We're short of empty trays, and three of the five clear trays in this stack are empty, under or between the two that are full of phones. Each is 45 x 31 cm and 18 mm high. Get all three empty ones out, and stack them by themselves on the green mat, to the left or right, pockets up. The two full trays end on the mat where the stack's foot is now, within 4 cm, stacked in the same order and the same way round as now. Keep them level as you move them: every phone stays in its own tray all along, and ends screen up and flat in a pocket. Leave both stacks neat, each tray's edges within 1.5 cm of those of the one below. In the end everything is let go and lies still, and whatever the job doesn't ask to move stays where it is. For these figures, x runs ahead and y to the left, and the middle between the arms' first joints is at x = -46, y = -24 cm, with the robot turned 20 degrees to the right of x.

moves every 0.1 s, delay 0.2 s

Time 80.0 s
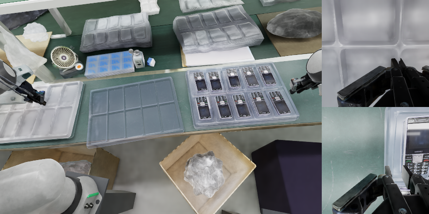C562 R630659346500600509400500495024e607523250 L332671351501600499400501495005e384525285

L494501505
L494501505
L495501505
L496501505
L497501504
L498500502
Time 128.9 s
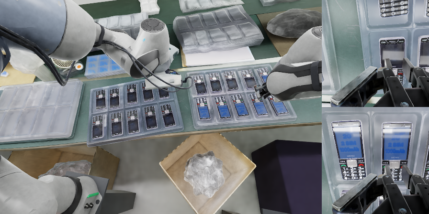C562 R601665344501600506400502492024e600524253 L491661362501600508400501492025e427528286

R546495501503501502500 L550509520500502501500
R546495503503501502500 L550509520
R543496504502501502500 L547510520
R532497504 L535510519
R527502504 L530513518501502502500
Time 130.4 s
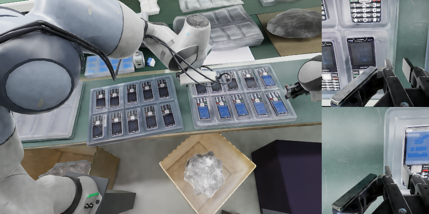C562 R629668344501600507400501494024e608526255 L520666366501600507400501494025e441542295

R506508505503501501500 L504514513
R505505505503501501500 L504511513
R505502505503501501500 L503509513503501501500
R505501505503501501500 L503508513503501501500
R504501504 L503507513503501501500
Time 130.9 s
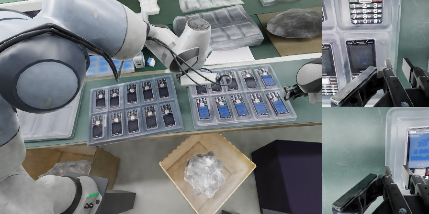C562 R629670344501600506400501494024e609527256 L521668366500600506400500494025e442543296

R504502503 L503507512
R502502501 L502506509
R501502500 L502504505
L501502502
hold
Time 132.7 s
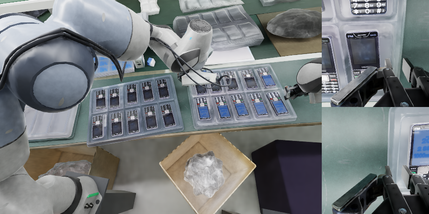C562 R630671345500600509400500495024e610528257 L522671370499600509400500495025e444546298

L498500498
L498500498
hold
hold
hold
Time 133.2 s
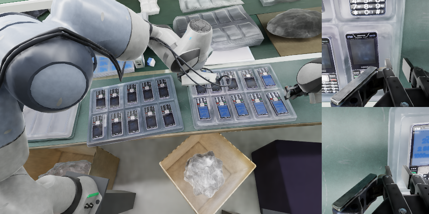C562 R631671345500600509400500495024e610528257 L522670369499600509400499495025e444546297

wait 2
R501503501 L501504502
R501506502 L502508503
R501507503 L502508503
R501510503 L503511502
R501513503 L504513502
R501514503 L504515502
R501515502 L505516503
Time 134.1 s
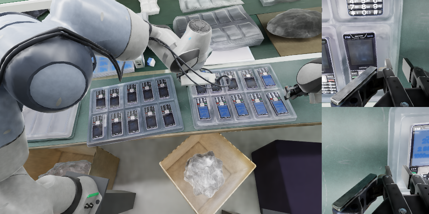C562 R630671345500600509400500495024e610528257 L521671369499600509400499495025e443546297

R501516502 L505518503
R502514502 L505518503
R502512502 L506516503
R502509502 L506513504
R502507503 L506510504
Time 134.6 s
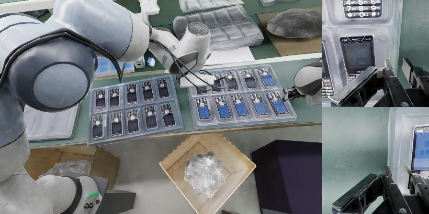C562 R630675345500600509400500495024e611529259 L520673369499600508400499495025e444546298

R503506503 L506509504
R503505503 L506508504
R502505503 L506509504
R502504502 L506508504
R502503503 L506507504
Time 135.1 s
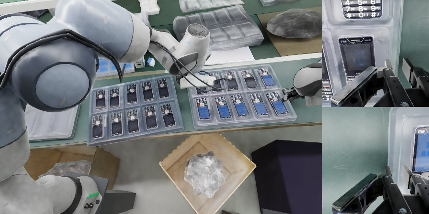C562 R630676345500600509400500495024e611530260 L520674369499600508400499495025e444547298

R502501503 L505504504
R502500502 L504501504
L502500502
hold
hold
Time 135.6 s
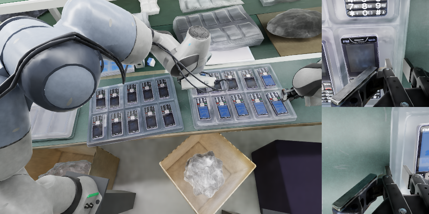C562 R631677346500600509400500496024e611531261 L522676370499600509400500495025e445549299

L498500499
L498500499
L498500499
L498500499
L498500499
L498500499
L498500499
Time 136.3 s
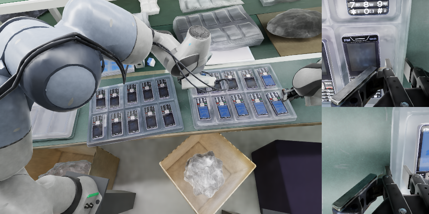C562 R631677346500600509400501495024e611531261 L522676370499600509400500495025e445549299

L498500499
L498500499
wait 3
R499499499499500500476 L499500499500500500476
R499499499499500500476 L499500499500500500476
R499499499499500500476 L499500499500500500477
R500497498499500500490 L499498498500500499491
R500497498500501500490 L500497499500500499491
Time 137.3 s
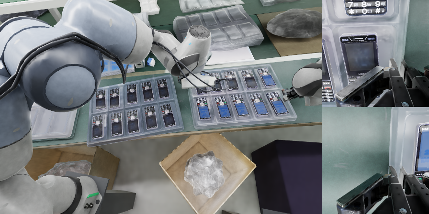C562 R630676346500600509400501494010e611530260 L522676370499600509400499495010e445548299

R500497498500501500490 L500497499500500499491
R500497498 L500497499
R500497498 L500497499
R500497498 L500497499
R500497498 L500497499
R500489498 L500489499
R499481498 L499481499
R499470498 L499470499
R498460499 L498458498
R498457499 L497454497
R497458498 L496455496
R497471497 L496466495
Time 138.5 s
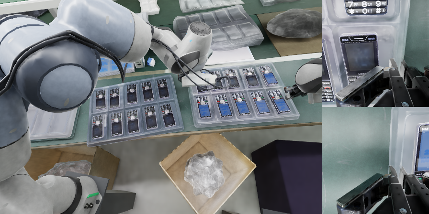C562 R631669346501600508400501495010e610528257 L522670371499599510400499495010e444547298

R496483497 L496477495
R496493498 L496486496
R497497499 L496491496
R497498500 L497491497
R498497501 L497491498
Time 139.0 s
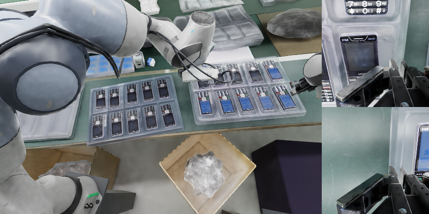C562 R630663345501600508400502495010e607524252 L522664370498599511400499495010e442543295

R498497502 L498490498
R499497501 L498491499
R500497501 L500493498
R502498500 L501496498
R502499499 L502499497
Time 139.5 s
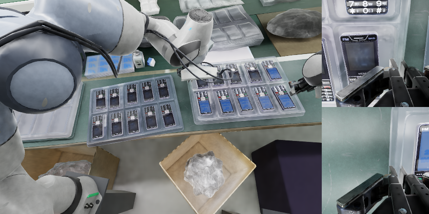C562 R629662346501600509400501495010e607524252 L521662370499600509400500494010e441542295

R502500499 L502501498
L501502499
L501502500
L500502501
L500502501
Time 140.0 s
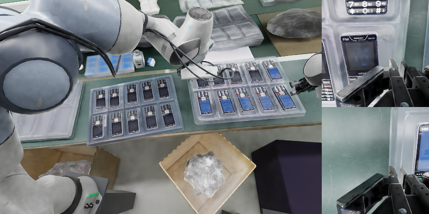C562 R630662345500600509400501495010e607524251 L521661369500600509400500495010e441541295

R492499499 L491502498
R483499497 L483502496
R469499493 L469502492
R458498490 L458501490
R451497488 L451500488
R448496488 L448498487
R448496489 L448498487
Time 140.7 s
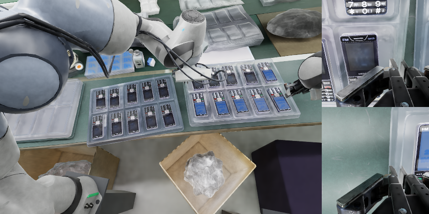C562 R621663342499600508400499495010e605523250 L512662367499600508400499495010e437537293

R450495490 L450497487
R451496492502499498490 L451498488
R452496494 L452498489501498499491
R452496497 L452498490
R452497499502499498490 L452497492
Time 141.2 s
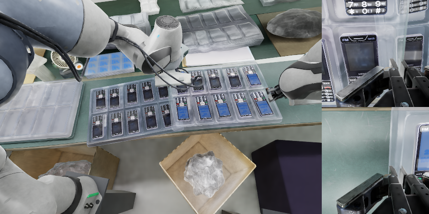C562 R603662338498600507400498495010e600521247 L495662363499600507400499495010e429530288

R452497501502499498490 L451497494502498499491
R452497503502499498490 L451496495502498499491
R452497503502499497490 L452496496503498499491
R452497504502499497490 L452496497503498499491
R452498505502499498490 L452495497503498499491
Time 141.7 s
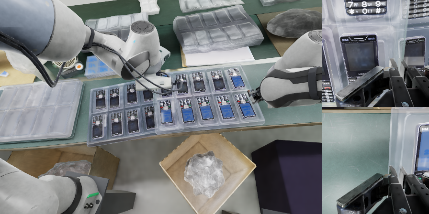C562 R585662337498600507400498493010e596520246 L476663360498600506400499494010e422524283

R453498507502498498490 L452494498502498499491
R452498508502498498490 L452494498502498499491
R452499509502498498490 L451494499502498499491
R451501509501498498490 L451495499503498499491
R451503510 L450495499503497499491
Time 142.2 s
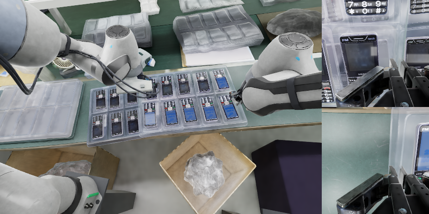C562 R566661336498600508400498492010e591520246 L457663357498600506400499492010e415520277

R451504510 L450495498503497499491
R451505510500498498490 L450495499502497499491
R451505510 L450495499502498499491
R451505510 L450495500503498499491
R451505510501499498490 L450494501503498499491
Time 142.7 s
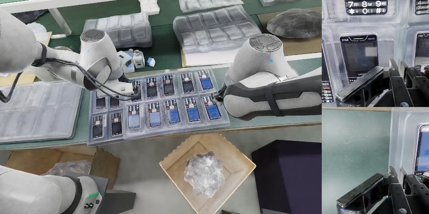C562 R550660336497600508401498490010e587521248 L440663355499600506400499490010e411518273

R451506510501499498490 L450494500503498500491
R451506511500499498490 L450494501503498500491
R451506511500498497490 L450494500503498500491
R450505511500498497490 L450494501503498500491
R450506511501499497490 L450494501503498500491
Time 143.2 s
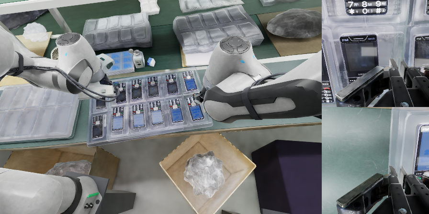C562 R530660336497600508401498488010e582524252 L420663353498600506401499488010e406517269

R450506510 L450494502503498500491
R453507510501499497490 L453494502504498499491
R464507510 L465495503503499499491
R470510510 L470497504503499500491
R474513510 L474499505504499500491
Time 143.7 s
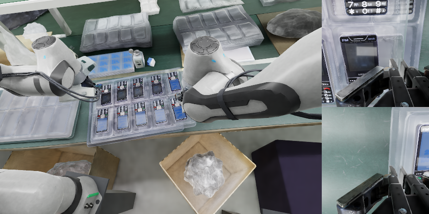C562 R515660336497600508401498486010e577527255 L404663351499600505401500486010e403516266

R476514510 L477500506504499500491
R478515509 L478501506504499500491
R483514508 L483501507503500500491
R488516508 L489503508
R492517508501501497490 L493505509
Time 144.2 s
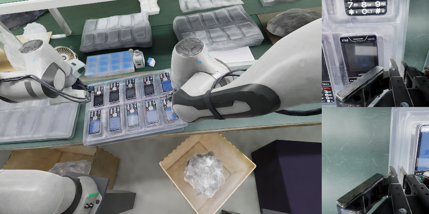C562 R506661336497600508401498484010e574530258 L396664350499600506401500485010e402516266

R493519507501501497490 L495508510
R493520507501501497490 L495510510
R493521507501501497490 L494512511
R492521507502501498490 L493512511
R492518507502501498490 L494510512
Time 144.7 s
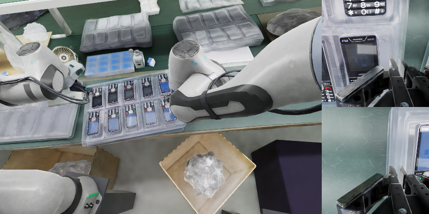C562 R505663336497600507401498484010e572532260 L394665349500600506401501485010e401516267

R493515507502501498490 L494507512
R493513508503501498490 L495504513
R493511508503501498490 L495503513503500501491
R493511508503501498490 L495502513503500501491
R493511508503501498490 L495502513
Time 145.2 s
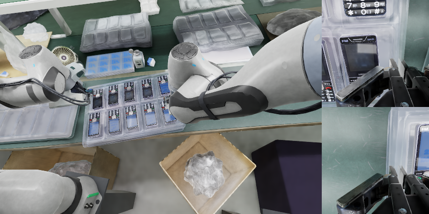C562 R505665336497600506401498484010e572533261 L394667349500600506401501485010e401517269

R494511506 L496503511
R495509504 L497503508
R498506502 L499501507
R499502501 L501500505
L502498503
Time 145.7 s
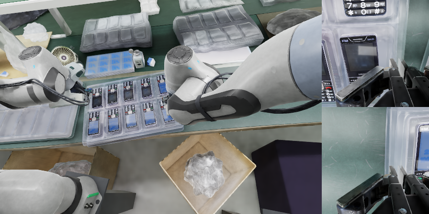C562 R503668338499600509401500485010e570535263 L392668351499600509401500486010e401517271

R501497498 L502498501
R501497497 L503498500
R501497497 L503498499
R501497497 L503498499
R501497497 L503498499
R502500497 L503502499
R502503496 L503505498
R502504496 L503505498
R502507496 L502508498
R502509496 L502511498
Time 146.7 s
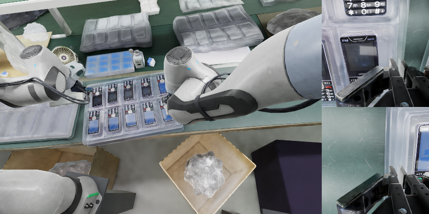C562 R503669339499600509401501485010e569536264 L392668352499600509401500486010e401518272

R502509497 L501511499
R501508498 L501510499
R501506500 L500508499
R501504500 L500506500
R500503501 L500505500
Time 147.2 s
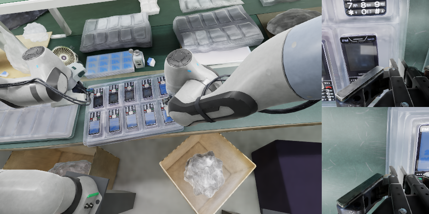C562 R503670338500600508401501485010e569536264 L393670352499600508401500487010e401518273

R500503501 L500505500
R500503500 L500505499
L500504499
L500503499
hold
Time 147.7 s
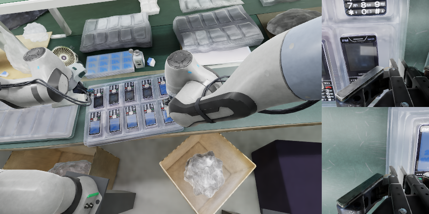C562 R503671338499600509401501485010e569536264 L393671352499600509401500486010e401518275

hold
hold
hold
R501500500499500500514 L500499499500499500515
R501500500499500500514 L500499499500499500515
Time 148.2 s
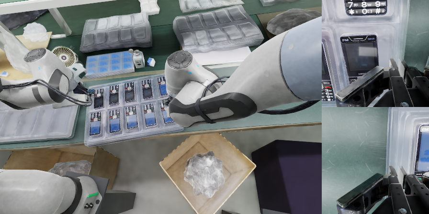C562 R503671338499600509401501485010e569536264 L393671352499600509401500486010e401519275

R501500500499500500514 L500499499500499500515
R500500500499500500506
hold
hold
hold
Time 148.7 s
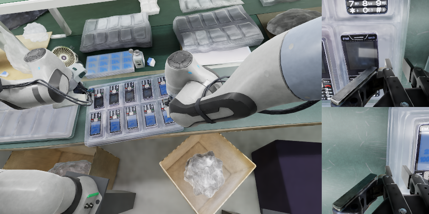C562 R504671338499600509401501485024e569536264 L393671352499600509401500484025e401518274

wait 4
R500491499 L500490499
R500481498 L500481499
R501467498 L498466498
R504456497 L496454497
R511450494 L490446494
R518449491 L482444490
R527453488 L474448485
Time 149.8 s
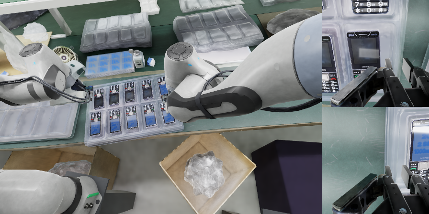C562 R503664339499600508401500486024e571533261 L393665352499600508401501484025e401517268

R534458484 L470453480
R534466483500499499540 L471461479500502501540
R532472482501500499540 L475468479500503501540
R522482485501500500540 L483479484500504501540
R514491487500500500540 L490488489500504501540
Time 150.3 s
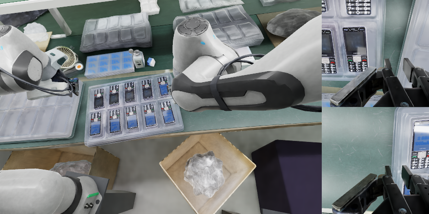C562 R511647338499600508401500485030e577525252 L386648349499600508402500482033e400514250

R508497489500499500532 L494494493500504501527
R505500492500499500520 L495497495500504501513
R504500494500499500508 L495498496500504500500
R504500495 L495497497500503500500
R504499496 L496497497
